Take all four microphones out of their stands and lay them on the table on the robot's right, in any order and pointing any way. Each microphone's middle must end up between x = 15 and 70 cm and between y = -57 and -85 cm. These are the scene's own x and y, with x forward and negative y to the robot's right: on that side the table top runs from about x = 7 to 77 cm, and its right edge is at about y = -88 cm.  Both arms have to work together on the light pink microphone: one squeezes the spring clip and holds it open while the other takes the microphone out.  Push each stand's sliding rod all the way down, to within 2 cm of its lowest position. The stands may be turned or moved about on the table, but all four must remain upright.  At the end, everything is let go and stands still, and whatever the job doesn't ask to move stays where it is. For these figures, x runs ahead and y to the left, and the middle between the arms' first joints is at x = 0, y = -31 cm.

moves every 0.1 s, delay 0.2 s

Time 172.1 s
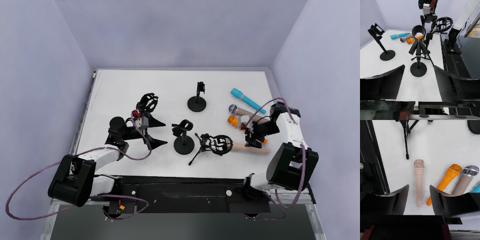C560 R579712345441580511515498599060 L487694346599501514514497401084

hold
hold
hold
hold
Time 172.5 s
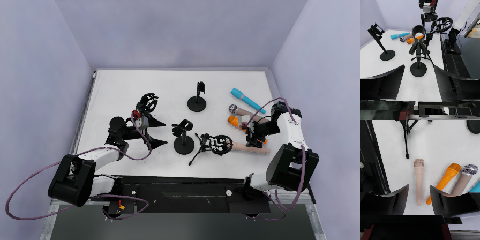C560 R579711345441580511515497599060 L487694346599501514514497401084

hold
hold
hold
hold
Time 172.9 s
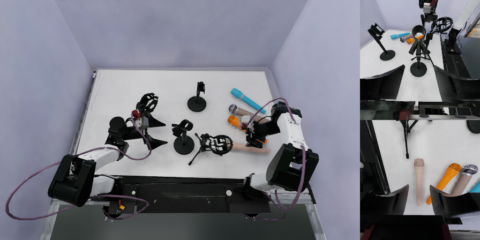C560 R579711345441580511515497599060 L487694346599501514514497401084

hold
hold
hold
hold
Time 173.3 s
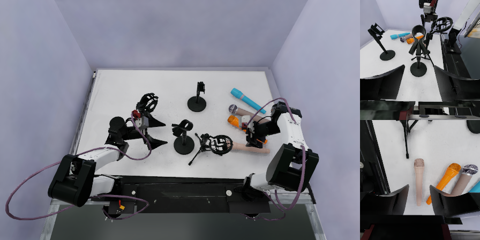C560 R579711345441580511515497599060 L487694346599501514514497401084

hold
hold
hold
hold
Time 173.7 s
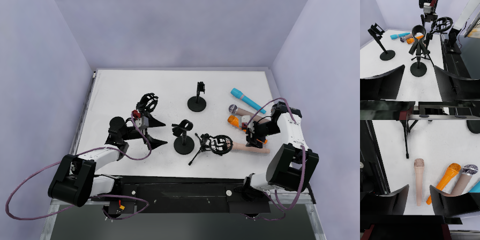C560 R579711345441580511515497599060 L487694346599501514514497401084

done
